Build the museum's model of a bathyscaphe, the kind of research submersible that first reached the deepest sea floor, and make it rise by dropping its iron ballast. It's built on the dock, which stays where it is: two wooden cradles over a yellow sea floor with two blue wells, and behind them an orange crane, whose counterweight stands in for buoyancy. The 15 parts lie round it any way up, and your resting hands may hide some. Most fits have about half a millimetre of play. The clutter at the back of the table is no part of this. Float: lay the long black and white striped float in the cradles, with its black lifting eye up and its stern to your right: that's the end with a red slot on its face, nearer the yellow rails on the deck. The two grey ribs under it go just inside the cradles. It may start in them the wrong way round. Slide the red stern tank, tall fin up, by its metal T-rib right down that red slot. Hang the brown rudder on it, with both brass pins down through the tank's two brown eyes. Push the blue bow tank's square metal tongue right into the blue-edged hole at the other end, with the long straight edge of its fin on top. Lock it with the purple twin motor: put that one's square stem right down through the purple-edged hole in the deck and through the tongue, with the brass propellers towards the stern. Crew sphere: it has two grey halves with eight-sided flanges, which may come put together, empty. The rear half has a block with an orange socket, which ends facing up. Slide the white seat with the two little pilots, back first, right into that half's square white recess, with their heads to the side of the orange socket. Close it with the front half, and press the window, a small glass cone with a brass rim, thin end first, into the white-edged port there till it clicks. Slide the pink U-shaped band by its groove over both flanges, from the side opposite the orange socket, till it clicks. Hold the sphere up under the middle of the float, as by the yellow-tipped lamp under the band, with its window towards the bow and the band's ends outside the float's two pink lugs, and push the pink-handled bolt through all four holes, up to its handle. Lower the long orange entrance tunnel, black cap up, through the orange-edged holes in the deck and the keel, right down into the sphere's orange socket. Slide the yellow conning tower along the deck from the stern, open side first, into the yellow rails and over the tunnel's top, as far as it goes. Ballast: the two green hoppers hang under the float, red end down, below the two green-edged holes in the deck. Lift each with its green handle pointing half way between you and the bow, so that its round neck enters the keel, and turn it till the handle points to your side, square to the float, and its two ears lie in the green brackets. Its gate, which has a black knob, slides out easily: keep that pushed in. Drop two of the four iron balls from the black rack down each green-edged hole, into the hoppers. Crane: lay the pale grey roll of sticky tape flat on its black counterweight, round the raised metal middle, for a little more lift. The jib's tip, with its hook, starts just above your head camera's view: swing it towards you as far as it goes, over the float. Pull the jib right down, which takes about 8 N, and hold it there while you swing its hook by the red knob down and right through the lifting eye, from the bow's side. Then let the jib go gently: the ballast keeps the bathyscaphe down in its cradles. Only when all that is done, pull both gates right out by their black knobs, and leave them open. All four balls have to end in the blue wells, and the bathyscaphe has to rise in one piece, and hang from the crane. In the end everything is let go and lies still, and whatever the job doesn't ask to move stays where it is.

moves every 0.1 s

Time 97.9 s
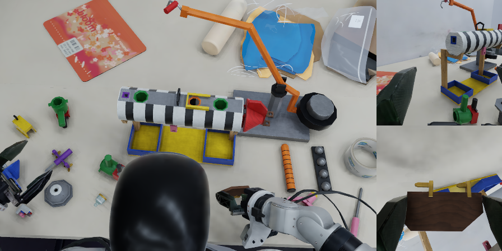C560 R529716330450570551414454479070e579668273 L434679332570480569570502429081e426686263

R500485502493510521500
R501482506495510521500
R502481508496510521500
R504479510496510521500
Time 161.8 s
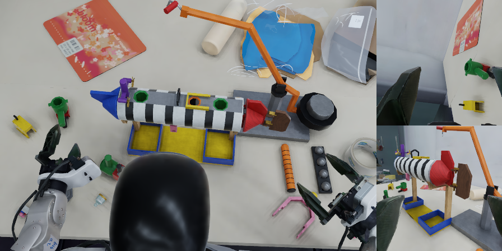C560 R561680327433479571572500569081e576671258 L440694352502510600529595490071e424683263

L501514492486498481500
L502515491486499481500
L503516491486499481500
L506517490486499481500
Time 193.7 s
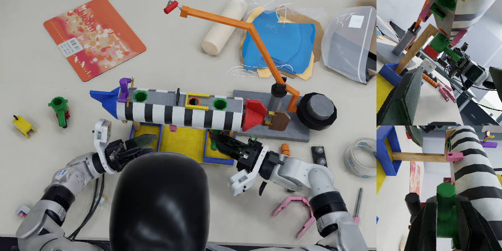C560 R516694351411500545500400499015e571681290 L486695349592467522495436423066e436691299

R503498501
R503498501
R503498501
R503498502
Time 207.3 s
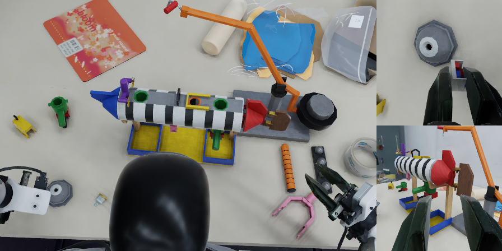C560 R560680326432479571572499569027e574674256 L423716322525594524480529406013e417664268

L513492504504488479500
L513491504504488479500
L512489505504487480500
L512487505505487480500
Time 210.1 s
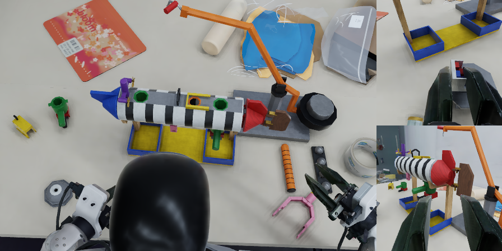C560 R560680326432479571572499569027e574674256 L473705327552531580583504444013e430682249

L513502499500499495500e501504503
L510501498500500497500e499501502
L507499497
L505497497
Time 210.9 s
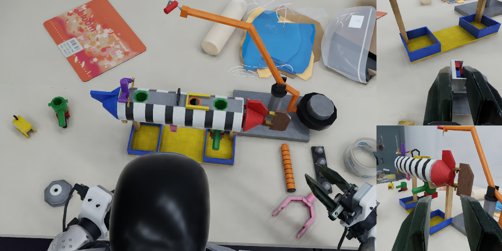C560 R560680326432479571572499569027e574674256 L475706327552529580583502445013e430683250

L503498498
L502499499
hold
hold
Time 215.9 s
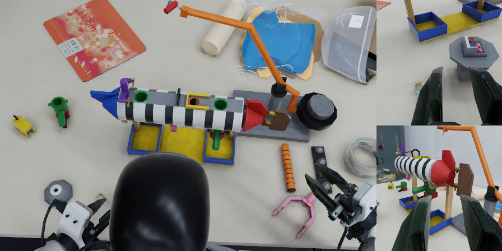C560 R560680326432479571572499569027e574674256 L465710320553531579583502444025e429674245

L459509503495499504500
L457509504496499504540
L455509505496499504540
L455509505496499504537
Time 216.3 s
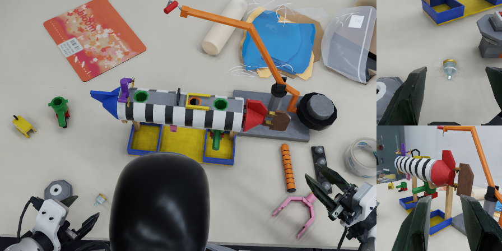C560 R560680326432479571572499569027e574674256 L450714320553539575582501442065e426671248

L455508505496499504518
L454508505496498504507
L456507504496498504500
L467504504498498504500
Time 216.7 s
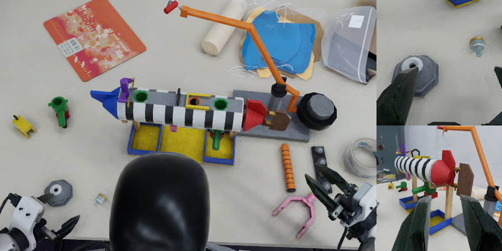C560 R560680326432479571572499569027e574674256 L438718321552545573581501442077e424672252

L472502504498498503500
L474501504499498503500
L474501504499498503500
L477501503499498503500
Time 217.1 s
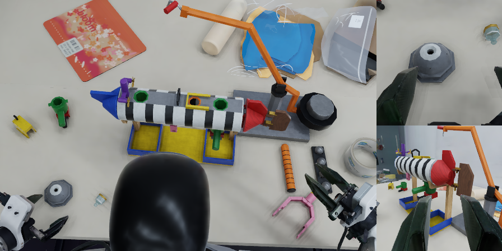C560 R560680326432479571572499569027e574674256 L431719321551548571581501441077e423673254

L480500504499498502500
L482499504
L483499503500498502500
L484499503500498502500
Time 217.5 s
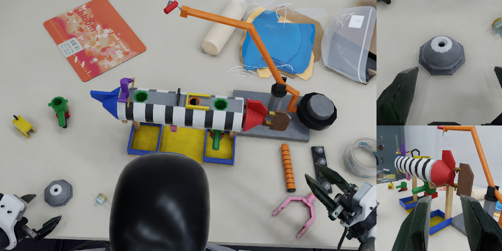C560 R560680326432479571572499569027e574674256 L427720321550550571581501441077e422674256

L484499503
L486498504500498502500
L488498503
L491497503
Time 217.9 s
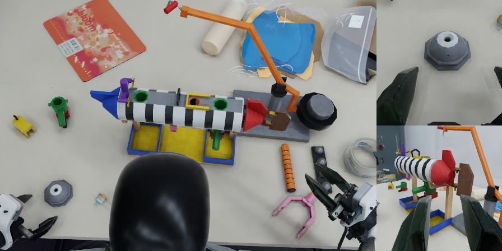C560 R560680326432479571572499569027e574674256 L425721321550551570581502441077e422674257

L492497503
L493497503
L493496503
L494496503
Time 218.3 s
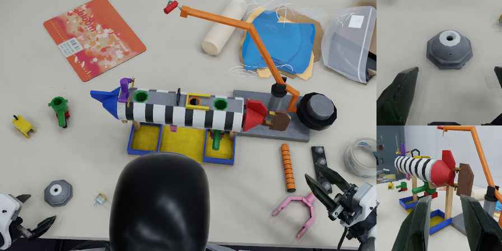C560 R560680326432479571572499569027e574674256 L425720322549551571581502442077e422674257

L495497503
L497499501
hold
hold
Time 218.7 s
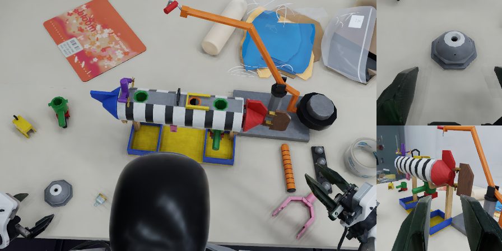C560 R560680326432479571572499569027e574674256 L424720322548551571582503443077e422674257

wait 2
L504503505
L508506510
L511510512
L511512510498502500500
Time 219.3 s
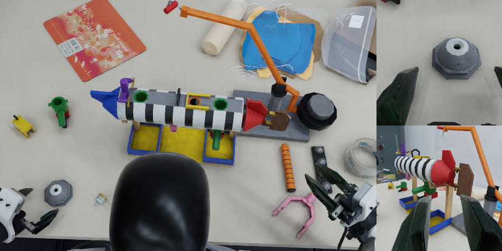C560 R560680326432479571572499569027e574674256 L426721326548550572582503443077e422676259

L508510506
L506510504
L505509504
L506508505
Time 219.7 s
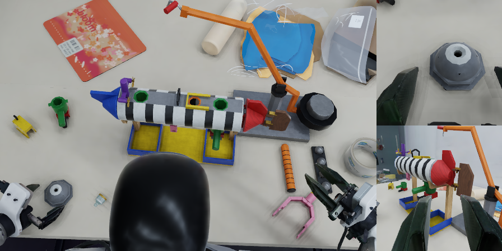C560 R560680326432479571572499569027e574674256 L428723329549550571581503442077e422678261

L504507501
L504507501
L505507503
L505507504
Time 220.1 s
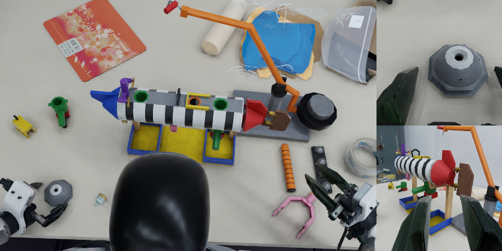C560 R560680326432479571572499569027e574674256 L429724330549550571581503442077e422679262

L505507503
L503506501
L502505500
L502503499
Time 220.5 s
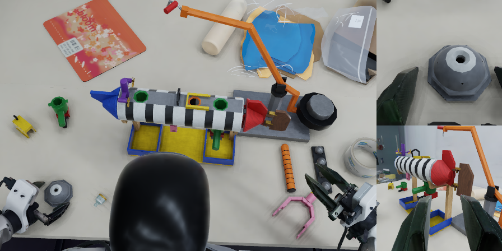C560 R560680326432479571572499569027e574674256 L430725331549551571581503442077e422680263

L502503499
L502502499
L502502498
L502502499
L502501499
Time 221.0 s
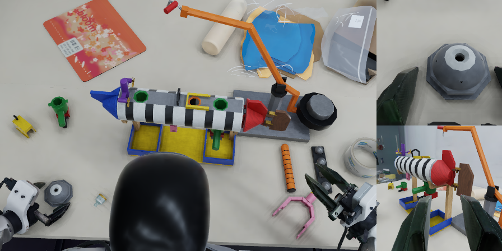C560 R560680326432479571572499569027e574674256 L430726331549551571581502442077e422680263

hold
hold
hold
hold
L500500500500500500494
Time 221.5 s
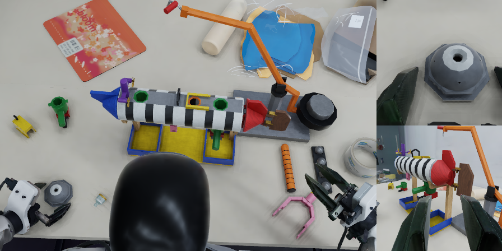C560 R560680326432479571572499569027e574674256 L430726331549551571581502442076e422680263

L500500500500500500494
L500500500500500500488
L500500500500500500488
L500500500500500500488
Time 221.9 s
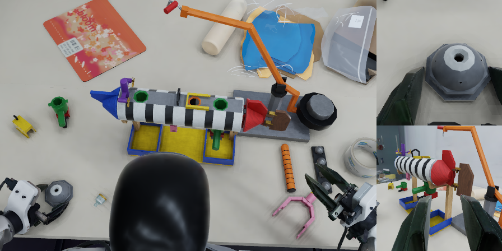C560 R560680326432479571572499569027e574674256 L430726331549551571581502442064e422680263

L500500500500500500488
L500500500500500500494
L500500500500500500494
L500500500500500500494
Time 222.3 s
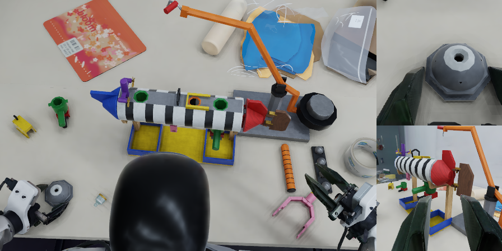C560 R560680326432479571572499569027e574674256 L430726331549551571581502442064e422680263

L500500500500500500504
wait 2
L501486501
L501471501
L510453500501503496500
L518441501503506491500
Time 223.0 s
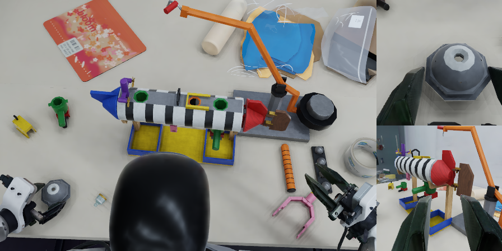C560 R560680326432479571572499569027e574674256 L432717328551553568580499440064e421672260

L519452489504509492500
L515466478506510494500
L510476470507510496500
L511487467508510497500
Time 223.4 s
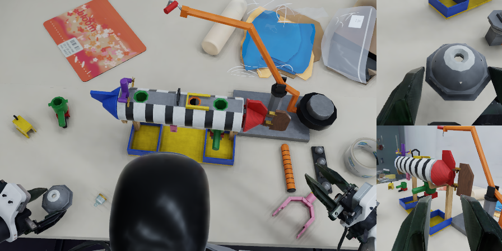C560 R560680326432479571572499569027e574674256 L436707319563546563573495431064e422666253

L512495465508511498500
L514501464508512498500
L522506469509513497500
L530508476511514495500
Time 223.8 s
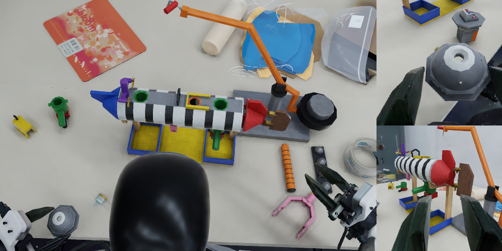C560 R560680326432479571572499569027e574674256 L442707308573536558562501422064e426670247

L524506486508511496500
L526503497506510496500
L532501506506510496500
L536499509507510495500
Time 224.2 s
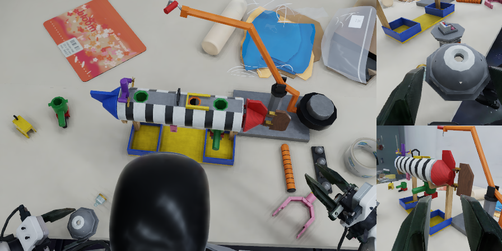C560 R560680326432479571572499569027e574674256 L452708308582526551551507414064e427676248

L535498513504510497500
L534497518502510499500
L536497521501511500500
L524499513500507500500
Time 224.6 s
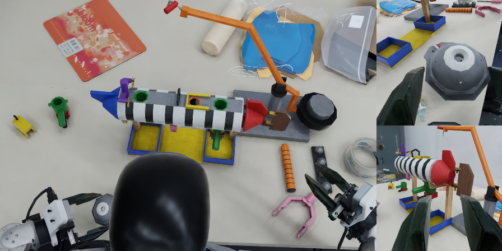C560 R560680326432479571572499569027e574674256 L464706315588523542541511409064e425679255

L520500511497507503500
L519499513495507505500
L521497515496508506500
L517499512496506505500
